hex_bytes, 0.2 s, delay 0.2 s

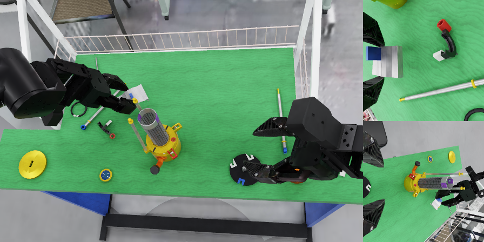R 26 650 215, -70 65 29, 38 0 93, 57. L -268 809 432, 43 87 24, -49 0 87, 52. Camera 874, -15 91 39, 99 16 0

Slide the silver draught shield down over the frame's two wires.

80080080080080080063689C79E752840800846E11
